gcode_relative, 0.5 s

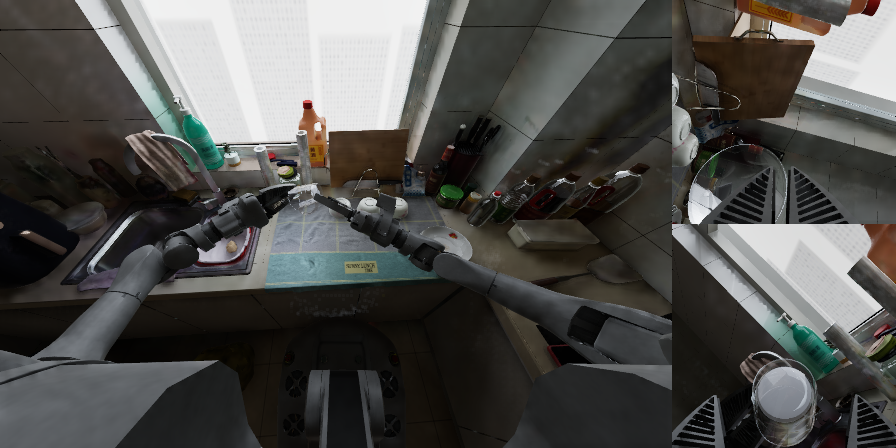R 501 63 235, 49 86 14, 66 -27 -70, 104. L 531 165 249, 65 -76 5, 17 20 96, 10. Base. Head 0 50. Camera 50 25 650, 64 0 -77, 1 -100 0

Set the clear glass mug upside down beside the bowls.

T1 G91 G1 X14.2 Y23.7 Z4.1 A0.3 B0.3 C0.4 S106.2
T2 G91 G1 X0.0 Y0.0 Z0.0 A0.0 B0.0 C0.0 S0.0
